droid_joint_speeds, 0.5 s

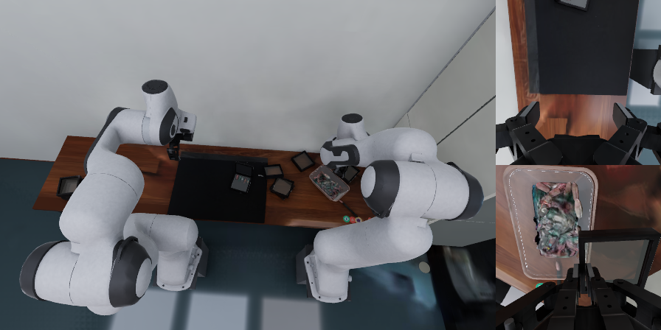R joints 5 -5 -11 -153 -20 137 -83, 365 -380 123, -17 -20 -96, 74 -67 0, 7. L joints 0 -41 -1 -154 1 113 44, 330 309 311, 1 2 -100, -100 0 -1, 85. Camera -178 17 1156, 47 3 -88, 7 -100 1

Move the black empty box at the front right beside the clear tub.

[0.26, -0.36, 0.29, -0.38, 0.39, -0.08, 0.68, 1.00, 0.00, 0.00, 0.00, 0.00, 0.00, 0.00, 0.00, 0.00]
